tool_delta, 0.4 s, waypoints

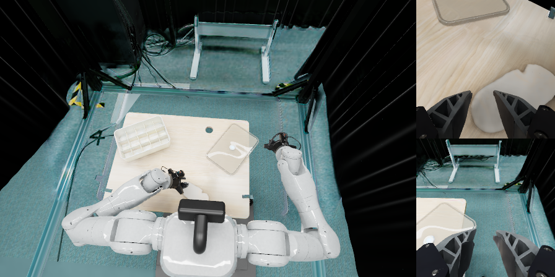R 357 1049 488, 5 70 71, 100 0 -8, 29. L -106 1217 324, 50 84 22, 49 -7 -87, 29. Camera 1273, 1 90 43, 100 -1 0

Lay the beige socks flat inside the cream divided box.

R500500500500500500501 L479496533500500500501
